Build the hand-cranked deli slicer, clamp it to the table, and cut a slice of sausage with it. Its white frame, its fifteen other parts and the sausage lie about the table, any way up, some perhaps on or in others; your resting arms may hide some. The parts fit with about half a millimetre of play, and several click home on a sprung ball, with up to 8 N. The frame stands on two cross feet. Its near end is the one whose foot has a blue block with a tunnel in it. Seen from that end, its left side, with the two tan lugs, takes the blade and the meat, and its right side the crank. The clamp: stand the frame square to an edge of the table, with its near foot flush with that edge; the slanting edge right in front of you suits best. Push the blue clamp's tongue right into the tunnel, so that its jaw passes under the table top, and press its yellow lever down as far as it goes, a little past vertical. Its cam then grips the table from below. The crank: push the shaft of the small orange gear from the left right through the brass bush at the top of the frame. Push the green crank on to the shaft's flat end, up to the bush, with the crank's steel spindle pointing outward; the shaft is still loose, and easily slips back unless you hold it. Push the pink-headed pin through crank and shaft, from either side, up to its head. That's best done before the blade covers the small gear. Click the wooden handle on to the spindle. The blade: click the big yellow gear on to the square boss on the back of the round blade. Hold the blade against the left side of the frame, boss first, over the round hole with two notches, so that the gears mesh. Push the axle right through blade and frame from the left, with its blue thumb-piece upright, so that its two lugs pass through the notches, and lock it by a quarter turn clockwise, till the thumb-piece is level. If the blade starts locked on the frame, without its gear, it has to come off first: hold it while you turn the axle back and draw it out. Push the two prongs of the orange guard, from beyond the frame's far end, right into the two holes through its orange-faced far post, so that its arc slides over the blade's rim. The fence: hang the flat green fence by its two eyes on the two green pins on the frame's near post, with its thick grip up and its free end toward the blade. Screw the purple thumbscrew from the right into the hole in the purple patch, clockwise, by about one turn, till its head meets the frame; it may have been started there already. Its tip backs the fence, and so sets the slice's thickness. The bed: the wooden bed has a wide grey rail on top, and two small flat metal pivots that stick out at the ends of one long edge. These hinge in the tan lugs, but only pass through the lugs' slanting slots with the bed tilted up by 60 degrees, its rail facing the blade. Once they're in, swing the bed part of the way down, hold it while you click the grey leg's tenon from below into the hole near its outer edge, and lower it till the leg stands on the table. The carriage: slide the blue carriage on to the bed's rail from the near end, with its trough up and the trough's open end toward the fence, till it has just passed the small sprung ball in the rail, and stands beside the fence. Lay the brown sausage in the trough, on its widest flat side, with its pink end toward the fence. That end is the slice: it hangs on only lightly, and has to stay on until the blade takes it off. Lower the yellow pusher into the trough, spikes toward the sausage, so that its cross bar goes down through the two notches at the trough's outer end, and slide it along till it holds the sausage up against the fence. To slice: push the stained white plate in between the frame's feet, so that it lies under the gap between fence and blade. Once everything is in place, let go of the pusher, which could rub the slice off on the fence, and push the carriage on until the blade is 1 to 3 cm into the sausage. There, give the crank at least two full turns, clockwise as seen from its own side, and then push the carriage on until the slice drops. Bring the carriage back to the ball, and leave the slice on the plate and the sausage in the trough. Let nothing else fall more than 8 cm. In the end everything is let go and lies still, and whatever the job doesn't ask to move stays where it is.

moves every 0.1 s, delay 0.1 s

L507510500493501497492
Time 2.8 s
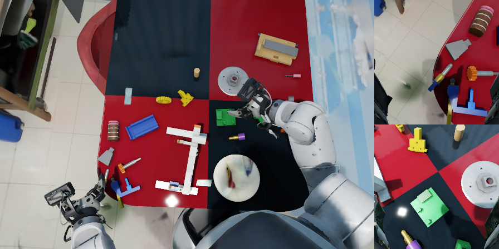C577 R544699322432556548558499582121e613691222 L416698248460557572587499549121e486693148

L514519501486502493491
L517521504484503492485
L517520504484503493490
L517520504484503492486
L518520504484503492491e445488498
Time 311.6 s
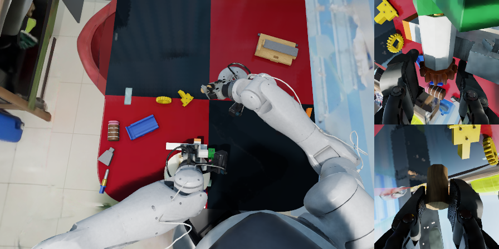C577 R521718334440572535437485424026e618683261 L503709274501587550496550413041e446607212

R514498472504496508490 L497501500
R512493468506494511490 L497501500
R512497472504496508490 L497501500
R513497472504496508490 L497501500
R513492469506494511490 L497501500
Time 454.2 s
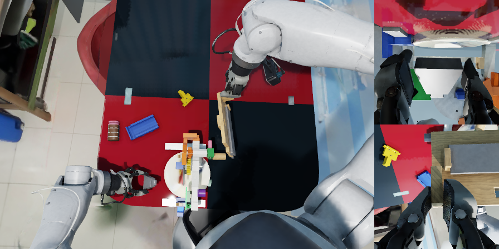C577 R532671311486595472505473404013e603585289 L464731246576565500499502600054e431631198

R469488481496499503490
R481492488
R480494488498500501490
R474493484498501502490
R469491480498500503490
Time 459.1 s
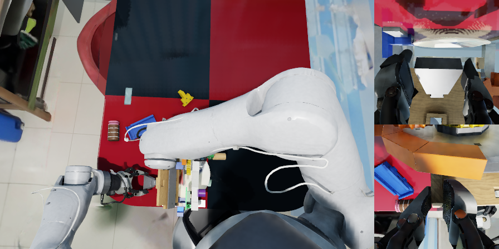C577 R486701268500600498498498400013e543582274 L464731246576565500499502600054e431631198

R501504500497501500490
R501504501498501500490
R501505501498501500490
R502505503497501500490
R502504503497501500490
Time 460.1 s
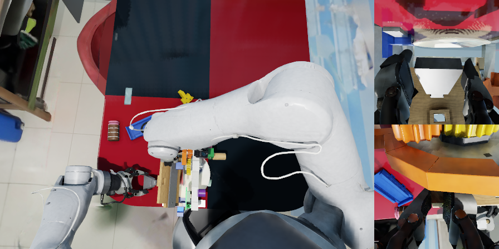C577 R488704269500600492495492400013e544585277 L464731246576565500499502600054e431631198

R500501502
R500501502
R500501502
R500501502
R500501502
R500500502
R501501501502499500490
R501502500503499500490
R502502499503499499490
R501501498503498499490
R502502498502498500490
R503504497
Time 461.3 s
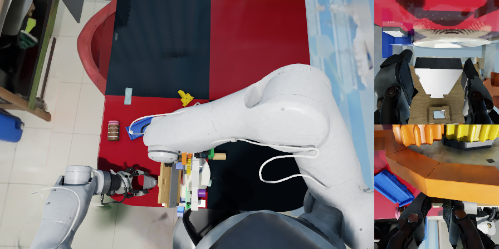C577 R488705269501600496497496400013e543585276 L464731246576565500499502600054e431631198

R503503497
R503504497501499499490
R504505497
R503504497
R503502498
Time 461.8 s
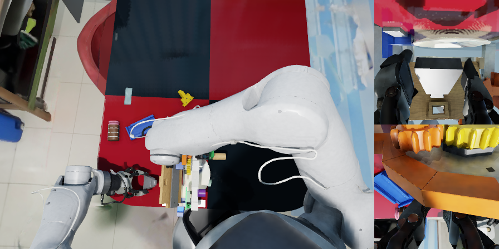C577 R489707269500600497498497400013e542585276 L464731246576565500499502600054e431631198

R503502498
R503502498
R503502498
R503502498
R503502498
R503502498
R503502498
R502501499499500500490
R502500501497501500490
R502501501
R503502500
R503503498502499499490
R503503497504498499490
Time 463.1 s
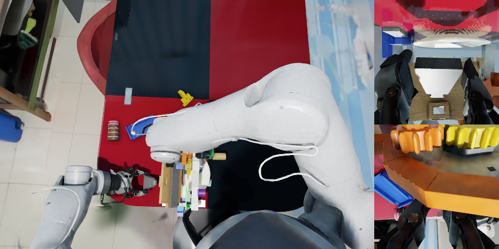C577 R489707269500600496497496400013e543585277 L464731246576565500499502600054e431631198

R504502497503498499490
R504502498
R504502498
R504502498
R504502498
R504502498
R504502498
R504502498
R503501500499501499490
R503500501497501499490
R503501500
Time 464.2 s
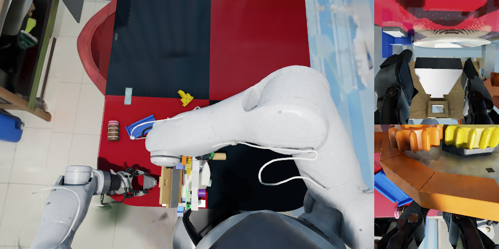C577 R489707269500600497498497400013e542585276 L464731246576565500499502600054e431631198

R503502500500502499490
R504502499501500499490
R504502497502498499490
R504502497502498499490
R504502498
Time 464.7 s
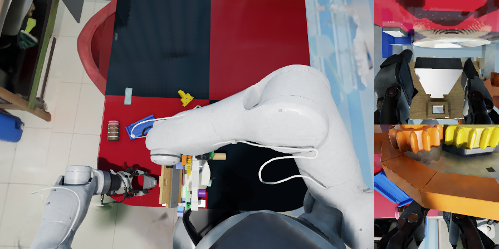C577 R489707269500600498498498400013e542585276 L464731246576565500499502600054e431631198

R504502498
R504502498
R504502498
R504502498
R504502499
R504502499
R503502497
R503502495
R503502494
R503502493
R503502494
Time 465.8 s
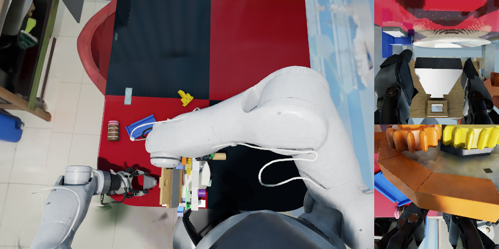C577 R488707268500600499498499400013e541585275 L464731246576565500499502600054e431630198

R503501494
R503501495
R503501495
R503501495
R503501495
R503501495
R503501495
R499503496499499495490 L501496500500500504490
R496504496499499490490 L501492500500501509490
R493505496499500489490 L501490501500501505490
R493505496499500491490 L500494501
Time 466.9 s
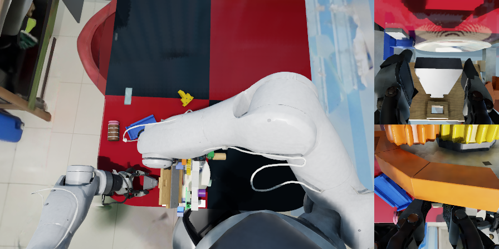C577 R487707268510599499498499400013e537588274 L464729246571571499500502600054e430626197

R495504496499500494490
R496505496499499496490e493514505
R495505496498499496490e494516507 Le503495505
R495505495498500496490 Le503495505
R495506496499500496490
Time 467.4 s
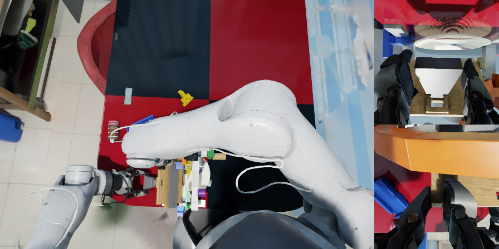C577 R485708268519598498498499400013e533594273 L464729246571570499499502600054e430625198

R496505496
R498504496e499508505
R500503495e501506506
R501503495
R501502495
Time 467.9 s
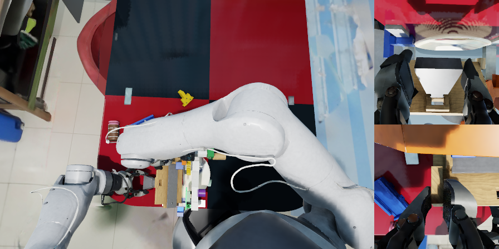C577 R483709268521598499498500400013e531596274 L464729246571570499499502600054e431624198

R501502495
R501502495
R501502495
R501502495
R501501496
R501500497
R501500496
R500500496
R500500497
R500500497
R500500496
R500500496
R500500497
R500500497
R500500496
R500500496
R500500497
R500500497
R500500496
R500500497
R500500497
R500500496
R500500496
R500500497
R500500497
R500500497
R500500496
R500500496
R500500497
R500500497
R500500497
R500500497 L501497501
R500500497 L502494501500500501490
R500500497 L502496500
R501500497 L503496500
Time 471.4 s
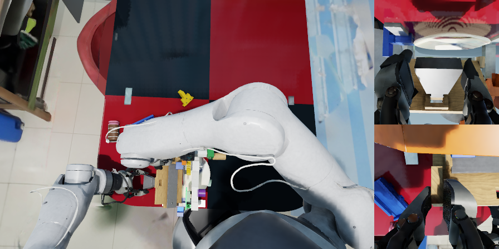C577 R483709268521598499498499400013e531597274 L465728247570571499500502600054e431623198

R501500497 L504495500500500501490
R500500497 L503495500
R500500497 L503496500
R500500497 L503497500
R500500497 L505495500e503492503
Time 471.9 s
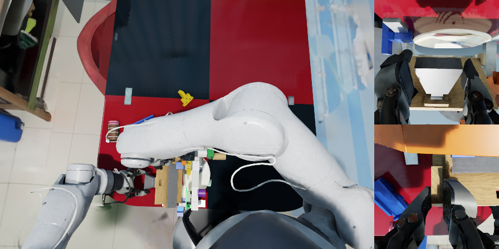C577 R483709268521598499498499400013e531597274 L466726247570572499500502600054e431620198

R500500497 L505495500e503491503
R500500497 L506494499
R500500497 L507494500
R500500497 L505496500
R500500497 L505496500
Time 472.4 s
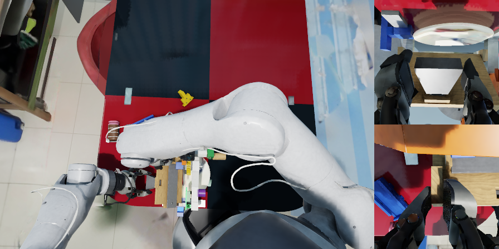C577 R484709268521598499498499400013e531597274 L468724246569572499500502600054e431617199

R500500497 L505495500
R500500497 L506495500
R500500497 L505496500
R500500497 L505496500e503495503
R500500497 L505497500e503496503
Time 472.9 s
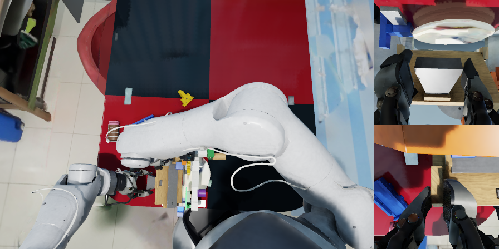C577 R484709268521598499498499400013e531597274 L469723246569573499499502600054e431616199

R500500497 L505497500
R500500497 L505497500
R500500497 L505497500
R500500497 L505497500
R500500497 L504497500
R499501497 L500500500500500500490
R499501497
R499501497
R499501497
R499501497 L500500500500500500515
R499501497 L500500500500500500515
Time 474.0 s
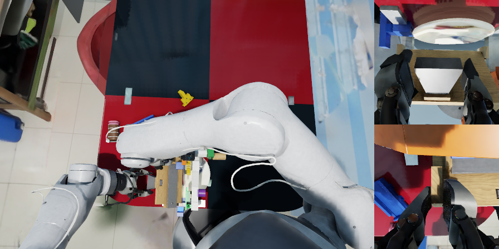C577 R484709268522598498498499400013e531597274 L469723246569572499499502600055e432615199

R499501497 L500500500500500500513
R499501497 L498501500
R499501497 L498501500
R499501497 L498501500
R499501497 L498501500
R499501497
R499501497
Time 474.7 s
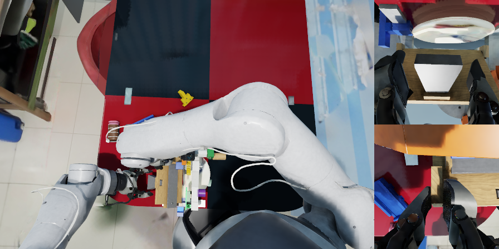C577 R484709268522598498498499400013e531597274 L469722247569572499499502600068e432614199

R499501497
R499501497
R499501497
R499501497
R499501497
R499501497
R499501497 L485484500
R499501497 L469468501
R499501497 L458462498
R499501497 L458465490
R499501497 L468476487
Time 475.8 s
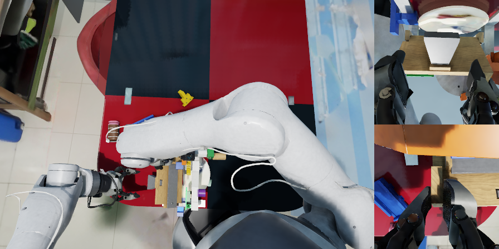C577 R484709268522598498498499400013e531597274 L456709244570572498500502600068e430608195

R499501497 L480486490
R499501497 L489491491
R499501497 L491493492
R499501497 L493494494
R499501497 L495495495
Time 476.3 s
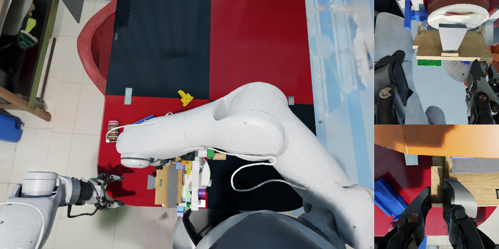C577 R484709268522598498498499400013e531597274 L448705240569572499499502600068e428604190

R499501497 L495496495e503494502
R499501497 L495496495e503494503
R499501497 L495496495
R499501497 L496496496
R499501497 L498497497
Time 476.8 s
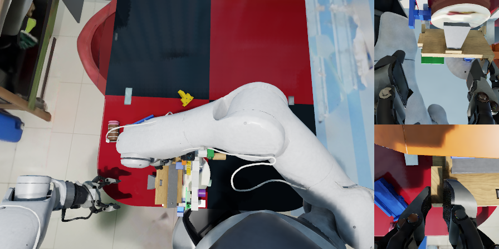C577 R484709268522598498498499400013e531597274 L446703237569572499499502600068e429602190

R499501497
R499501497
R499501497
R499501497
R499501497
R499501497
R499501497
R499501497
R494506498500500499504
R489511500501500497500
R486514500500500494500
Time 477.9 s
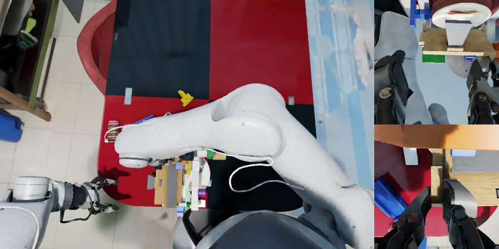C577 R482710268524597499498499400013e529601273 L445702237569572499499502600068e429602189

R487516500500500490500e480539493
R487518500500500493500e483539494
R488519499500500497500
R495512499
R496511499501500503500
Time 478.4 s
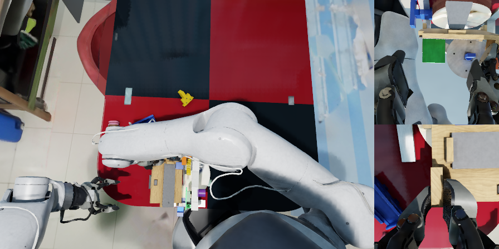C577 R476716268533594498498499400013e523613271 L445702237569572499499502600068e429602189

R496511499500500506500
R498509499500500506500e509500514
R499506499500500505500e509501514
R499506499499500507500
R499507499500500508500
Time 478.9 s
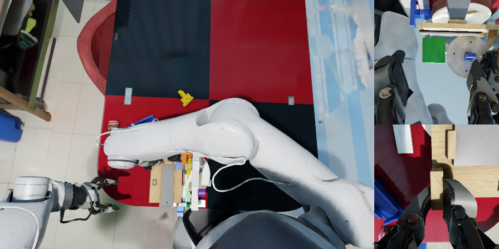C577 R473721268521598499498499400013e525613274 L445702237569572499499502600068e429602189

R500505499500500507500
R500505499500500507500
R501504499500500504500e508501511
R504503499e505503507
R504503498
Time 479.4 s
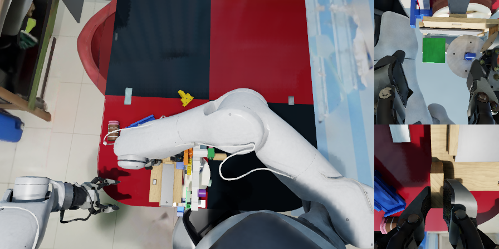C577 R472722269511599500498500400013e528612278 L445702237569572499499502600068e429602189

R504503498
R504503498
R504503498
R504503498
R504503498
R503505498499500497500
R503507498499500494500
R500500500500500500500
R500500500500500500500
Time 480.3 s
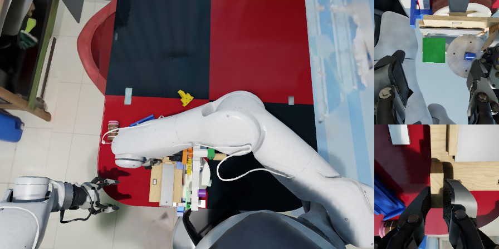C577 R472723269513599499497499400014e527614278 L445702237569572499499502600068e429602189

hold
hold
R501501500500500500514
R501501500500500500514
R500500501500500500510
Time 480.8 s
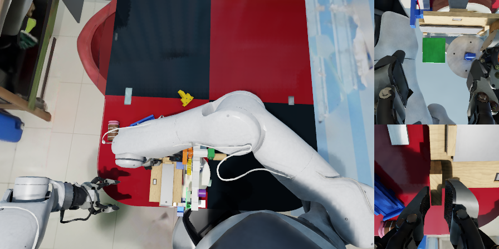C577 R472723268514599498497498400025e527614278 L445702237569572499499502600068e429602189

R499500502
R499500503
R498500503
R498499503
R499499503
R499499503
R499499503
R498499503
R498499503
R498499503
R499499503
R499499503
R499499503
R499499503
R499499503
R499500503
R500500502
hold
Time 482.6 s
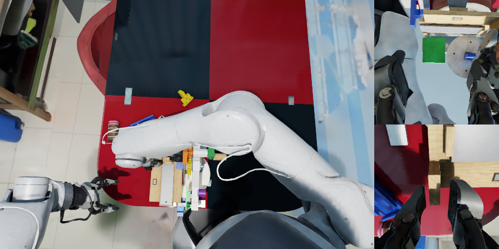C577 R472723268514599498497498400026e528613278 L445702237569572499499502600068e429603189

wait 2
R497485502501501500500 L486500501
R495470503501503500500 L472500501
R492464502500503501500 L466503501
R493478505499509500500 L481503501
R493490507499516500500 L494503501
R494499508499519500500
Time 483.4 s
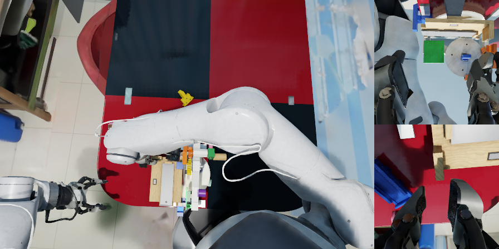C577 R470711271515599497483499401026e529609278 L435702237569572499499501600068e428606191

R495503506498519500500
R495505506498519500509e504514509
R495505507498519500509e504514509
R496505506497518500509
R495505507498518500505
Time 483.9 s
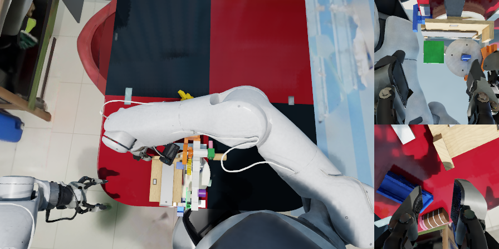C577 R467713275513599490451497413036e530614281 L435703237569572499499502600068e428606191

R495505507498519500506
R495505506498519500500
R495505507498519500505
R495505506498518500500
R496505507498518500505
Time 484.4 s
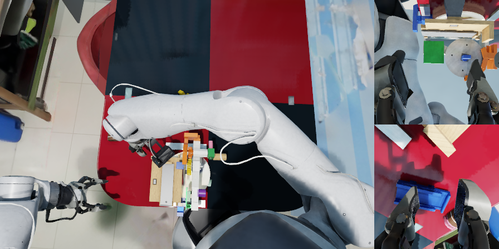C577 R465715279509598484424496435044e532618284 L435703237569572499499502600068e428607191

R496505507498519500500
R495505507498519500505
R495505506498519500500e501503501
R495505506498519500505e501501501
R497505511500518500500
